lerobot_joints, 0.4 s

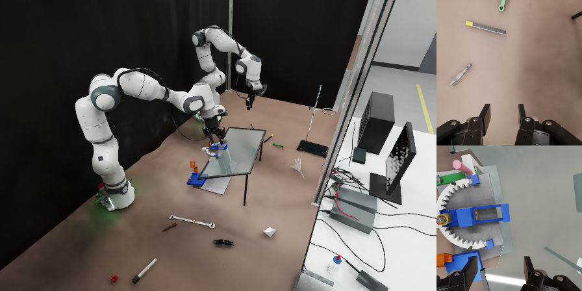R joints 44 -1 7 -123 -15 130 -29, 392 -101 292, 26 1 -97, 97 -5 26, 62. L joints -12 -24 -7 -143 -3 117 -19, 381 401 283, -4 1 -100, 3 -100 -1, 39. Camera 954 -1103 1122, -39 70 -60, 88 48 0
{"right_j1.pos": 44.3, "right_j2.pos": -1.3, "right_j3.pos": 7.3, "right_j4.pos": -122.8, "right_j5.pos": -15.2, "right_j6.pos": 130.4, "right_j7.pos": -28.8, "right_grip.pos": 70, "left_j1.pos": -12.4, "left_j2.pos": -23.6, "left_j3.pos": -7.2, "left_j4.pos": -143.2, "left_j5.pos": -2.7, "left_j6.pos": 117.2, "left_j7.pos": -19.3, "left_grip.pos": 44}

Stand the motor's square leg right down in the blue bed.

{"right_j1.pos": 41.6, "right_j2.pos": -8.4, "right_j3.pos": 4.3, "right_j4.pos": -129.6, "right_j5.pos": -13.3, "right_j6.pos": 130.7, "right_j7.pos": -31.4, "right_grip.pos": 70, "left_j1.pos": -12.4, "left_j2.pos": -23.6, "left_j3.pos": -7.2, "left_j4.pos": -143.2, "left_j5.pos": -2.7, "left_j6.pos": 117.2, "left_j7.pos": -19.3, "left_grip.pos": 44}
